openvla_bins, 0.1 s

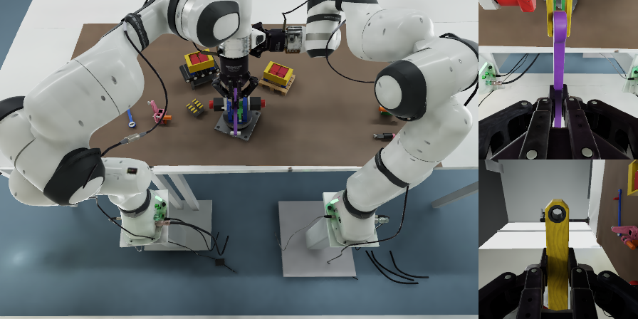R -8 -411 950, -100 1 1, 2 43 90, 23. L -11 -165 814, 2 65 76, 100 -2 -1, 10. Camera 982, -2 -42 -91

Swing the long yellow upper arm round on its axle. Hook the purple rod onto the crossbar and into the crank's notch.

128 128 128 128 128 128 1 128 129 129 128 128 128 0
